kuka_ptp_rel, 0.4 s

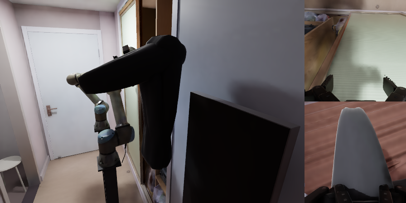R joints 11 -120 102 -154 -115 -66, 97 -708 1718, -25 -96 -15, 36 5 -93, 47. L joints 73 -126 112 -103 -83 -15, 370 363 1417, 46 -1 -89, -1 100 -1, 87. Camera -60 -1345 1765, 35 89 -29, 93 -36 0

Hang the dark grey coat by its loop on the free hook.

R: PTP_REL {A1 -0.77, A2 0.93, A3 0.26, A4 -2.14, A5 0.64, A6 -2.74}
R: GRIP(7.9)
